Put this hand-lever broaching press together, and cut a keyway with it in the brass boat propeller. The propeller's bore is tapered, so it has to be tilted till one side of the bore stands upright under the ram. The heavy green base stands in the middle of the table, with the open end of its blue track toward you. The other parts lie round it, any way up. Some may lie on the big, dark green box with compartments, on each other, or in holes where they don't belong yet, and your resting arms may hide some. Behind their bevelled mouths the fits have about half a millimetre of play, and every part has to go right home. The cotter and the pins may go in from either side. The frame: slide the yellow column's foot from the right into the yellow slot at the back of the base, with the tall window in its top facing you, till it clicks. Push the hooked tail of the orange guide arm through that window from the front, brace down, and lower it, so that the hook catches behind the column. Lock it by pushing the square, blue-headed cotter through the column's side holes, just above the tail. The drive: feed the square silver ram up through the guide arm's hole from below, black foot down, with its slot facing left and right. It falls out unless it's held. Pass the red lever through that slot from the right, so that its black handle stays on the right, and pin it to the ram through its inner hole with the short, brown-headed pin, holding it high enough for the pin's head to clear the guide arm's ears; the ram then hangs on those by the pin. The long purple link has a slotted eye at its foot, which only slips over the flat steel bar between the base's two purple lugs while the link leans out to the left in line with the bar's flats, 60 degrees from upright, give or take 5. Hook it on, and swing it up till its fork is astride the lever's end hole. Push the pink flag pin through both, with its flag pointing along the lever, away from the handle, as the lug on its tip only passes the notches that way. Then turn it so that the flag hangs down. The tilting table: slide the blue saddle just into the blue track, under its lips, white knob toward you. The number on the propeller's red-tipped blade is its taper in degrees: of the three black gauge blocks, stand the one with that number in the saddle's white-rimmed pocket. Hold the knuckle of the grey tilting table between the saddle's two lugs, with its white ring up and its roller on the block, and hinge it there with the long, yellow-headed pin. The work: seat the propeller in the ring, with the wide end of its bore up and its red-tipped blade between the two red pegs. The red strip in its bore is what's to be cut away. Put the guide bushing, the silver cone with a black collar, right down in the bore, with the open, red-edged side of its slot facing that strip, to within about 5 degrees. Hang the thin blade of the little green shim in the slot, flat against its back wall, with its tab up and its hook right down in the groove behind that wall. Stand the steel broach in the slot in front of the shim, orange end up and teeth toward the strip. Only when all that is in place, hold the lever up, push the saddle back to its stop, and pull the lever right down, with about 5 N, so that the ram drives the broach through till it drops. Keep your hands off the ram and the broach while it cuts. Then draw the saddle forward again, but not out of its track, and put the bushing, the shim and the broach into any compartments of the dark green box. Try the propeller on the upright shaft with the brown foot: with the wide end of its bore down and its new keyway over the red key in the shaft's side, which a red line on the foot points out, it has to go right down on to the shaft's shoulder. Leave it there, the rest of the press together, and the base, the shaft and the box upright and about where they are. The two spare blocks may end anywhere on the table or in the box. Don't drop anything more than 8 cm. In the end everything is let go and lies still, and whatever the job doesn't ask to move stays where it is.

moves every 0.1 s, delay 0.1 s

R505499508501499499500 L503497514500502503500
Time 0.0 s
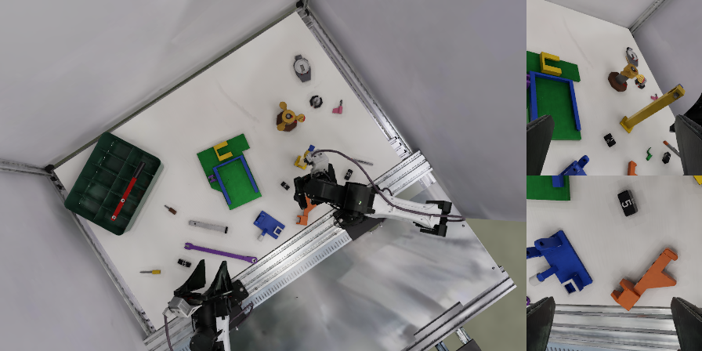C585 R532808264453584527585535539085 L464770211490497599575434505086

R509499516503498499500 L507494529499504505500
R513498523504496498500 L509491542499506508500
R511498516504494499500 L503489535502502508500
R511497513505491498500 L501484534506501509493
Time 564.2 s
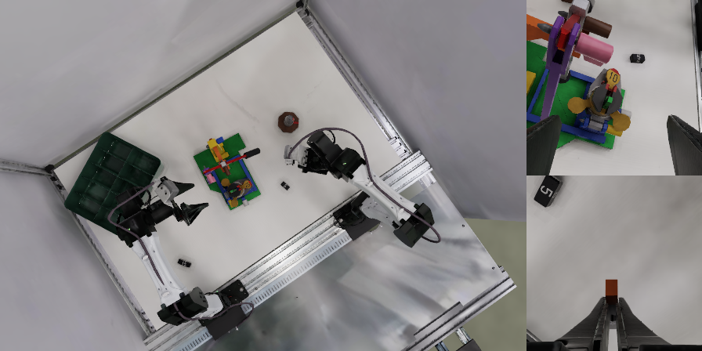C585 R533821284452588501512506599007 L453787256580527554560464429075

R436466499500492526494
R434465500500492526494
R432463497501491527494
R431460495501490528494
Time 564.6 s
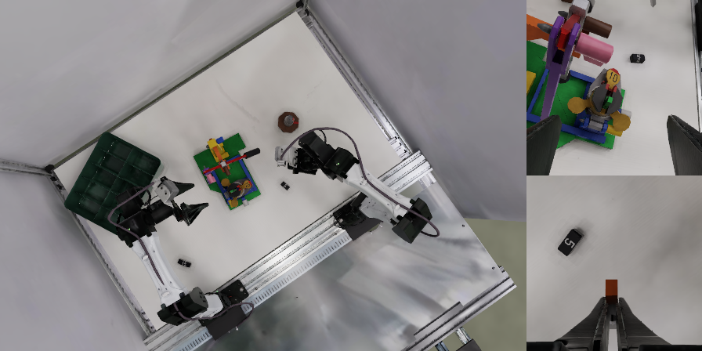C585 R521818283440580495504509600007 L453787256580527554560464429075

R433458494501489528494
R434455491500488529494
R435453488499487529494
R439453486499487528494
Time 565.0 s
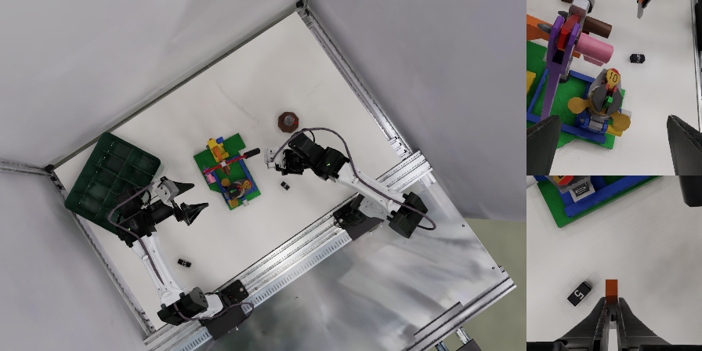C585 R508815281429570489494510599007 L453787256580527554560464429075

R439451482499486528494
R440449479499485528494
R445450478499486527494
R447448475498485528494
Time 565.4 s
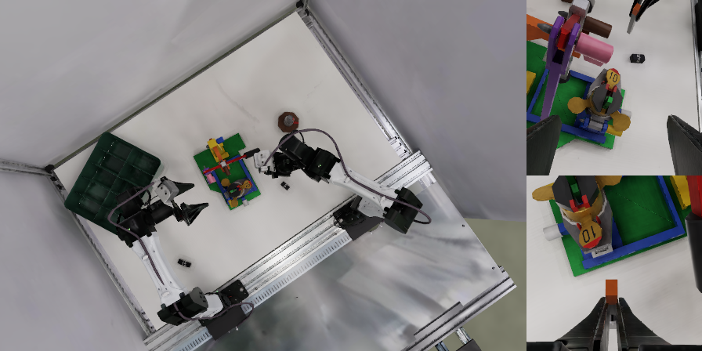C585 R496810277421558480482510598007 L453787256580527554560464429075

R449447472498484528494
R453448474498484526494
R454448469498482526494
R457448468498482526494
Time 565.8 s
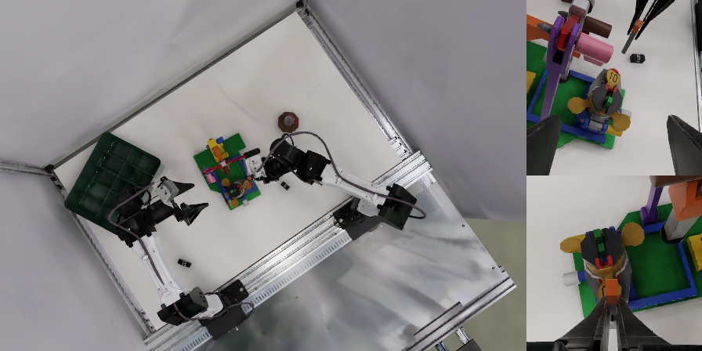C585 R485805271417546469470509595007 L453787256580527554560464429075

R465451471499484524494
R473464475499487520494
R481475481499490516494
R485483484499491514494
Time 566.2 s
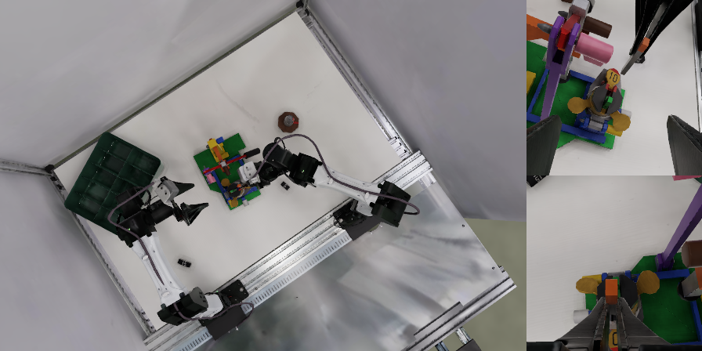C585 R478802265416535459459507591007 L453787256580527554560464429075

R489488485498492511494
R492493488499494509494
R493491491499496508494
R493490493500496508494
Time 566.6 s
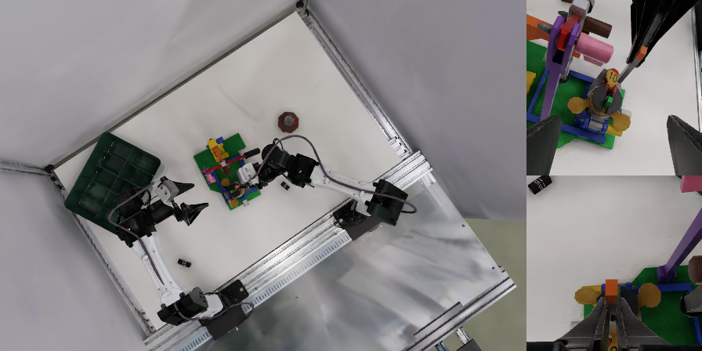C585 R476803264415532457456505590007 L453787256580527554560464429075

R493491494500497508494
R493492496501497508494
R494493496501497507494
R493492498501498507494
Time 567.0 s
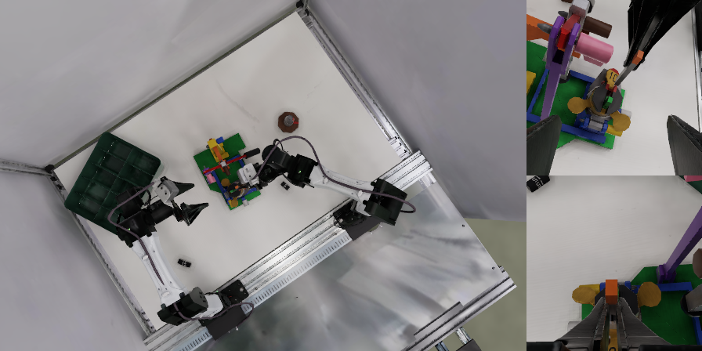C585 R476806264415531457456505590007 L453787256580527554560464429075

R493489498501498508494
R494487497501498508494
R494485497501498507494
R493484497501498507494
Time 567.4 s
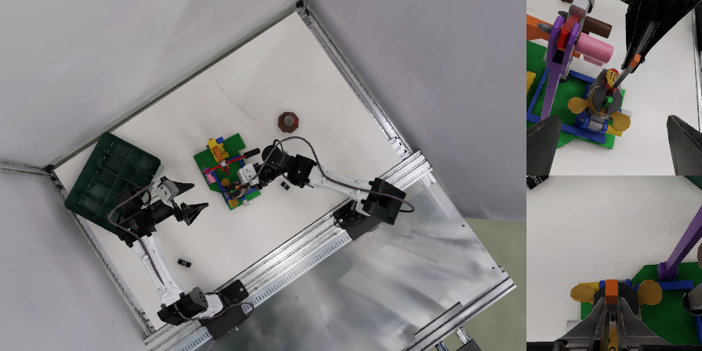C585 R476807264415531457456505590007 L453787256580527554560464429075

R493484497501498507494
R494484497501498507494
R494485497501498507494
R495487497500498505494
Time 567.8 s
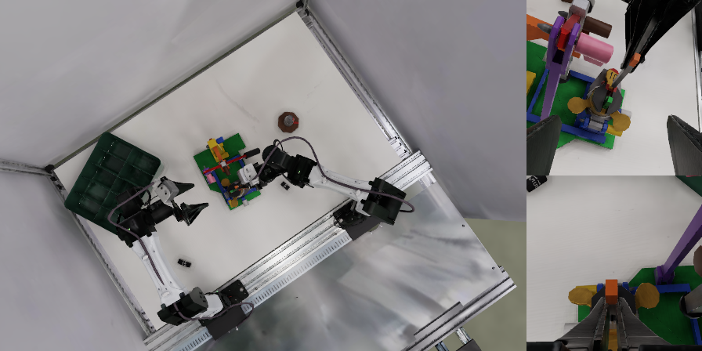C585 R475806264414529458456502590007 L453787256580527554560464429075

R497490496500498504494
R499493496499498502494
R499495497
R500496498
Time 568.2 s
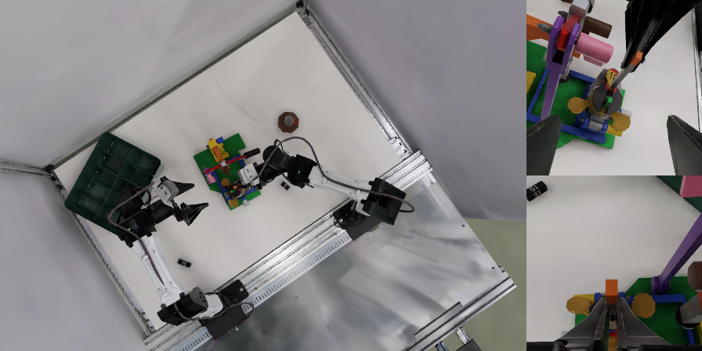C585 R475804264414526456455501589007 L453787256580527554560464429075

R500497499
R500498500
R500498500
R500498501
R499498501
R499498501
R500498501
